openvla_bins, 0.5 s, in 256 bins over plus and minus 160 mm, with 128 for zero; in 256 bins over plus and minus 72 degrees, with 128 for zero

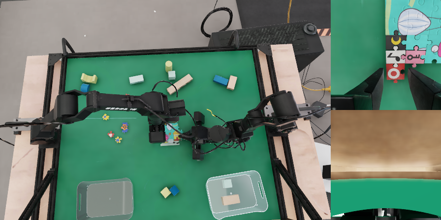R 65 108 971, -90 7 44, -7 95 -29, 0. L -36 54 982, 1 29 96, 6 95 -29, 26. Camera 971, -1 -29 -96

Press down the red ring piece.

128 128 127 128 128 128 0 128 128 128 128 128 129 0
